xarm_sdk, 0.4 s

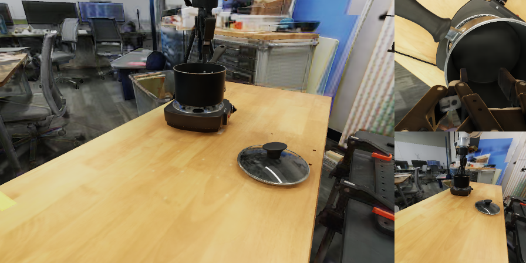R 674 -42 235, 2 -2 -100, -76 64 -3, 44. Camera 245 587 331, 52 -73 -45, -81 -59 1
arm.set_servo_cartesian([673.8, -41.9, 235.1, -178.4, 0.2, -130.2])
arm.set_gripper_position(422)

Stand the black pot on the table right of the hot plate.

arm.set_servo_cartesian([720.8, -56.5, 213.7, -179.8, 0.3, -128.0])
arm.set_gripper_position(420)
